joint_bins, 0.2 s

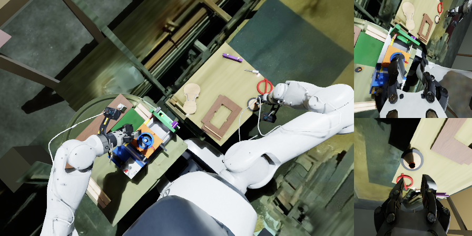R joints -63 29 -9 -98 -125 2 -18, 5 -637 121, 2 -3 -100, 87 50 0, 43. L joints -1 -61 -8 -90 -28 -2 -66, 376 -48 365, -22 -64 -74, -74 -38 55, 39. Camera 231 -151 1132, 7 -8 -99, -73 -68 0

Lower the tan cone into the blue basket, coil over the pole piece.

128 128 128 128 128 128 128 94 131 127 117 141 104 130 124 83
